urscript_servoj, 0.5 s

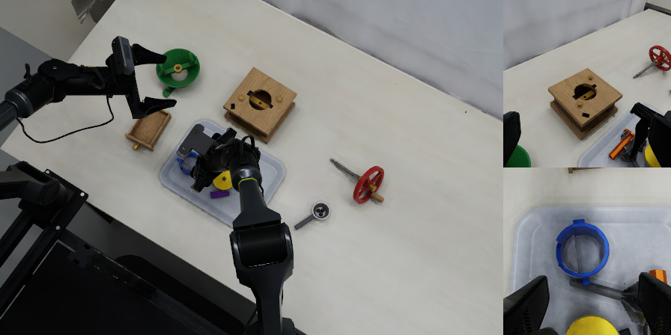R joints 43 113 -69 38 37 -78, 261 48 72, -2 47 -88, 100 4 0, 67. L joints 1 71 -38 -83 41 103, 320 170 256, 65 -62 -43, -68 -73 1, 100. Camera -31 -272 1307, 26 17 -95, 54 -84 0
servoj([0.7490, 1.9727, -1.1969, 0.6565, 0.6451, -1.3568]) # right
rq_move(82) # right
servoj([0.0173, 1.2346, -0.6584, -1.4409, 0.7215, 1.8003]) # left
rq_move(0) # left

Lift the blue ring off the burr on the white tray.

servoj([0.7585, 2.0360, -1.2486, 0.6971, 0.6755, -1.4570]) # right
servoj([0.0300, 1.2159, -0.6497, -1.4706, 0.7258, 1.8281]) # left
